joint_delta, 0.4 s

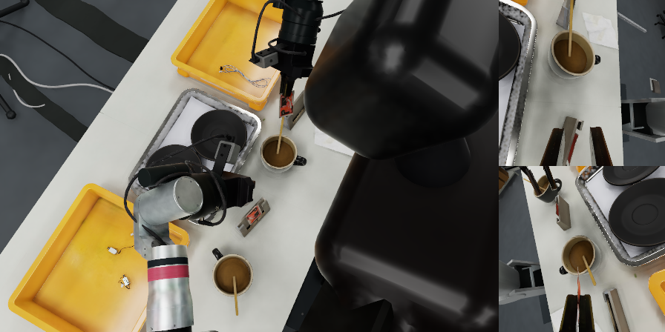R joints -22 -64 9 -98 -106 81 -133, 267 -240 181, -16 68 -71, 78 -35 -51, 2. L joints -57 44 -48 -97 90 73 118, 255 8 147, -35 -58 -74, -89 -6 46, 23. Camera 143 203 959, 14 -28 -95, -89 -45 0

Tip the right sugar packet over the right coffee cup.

R635594414478359411558498 L600456606612701471564501
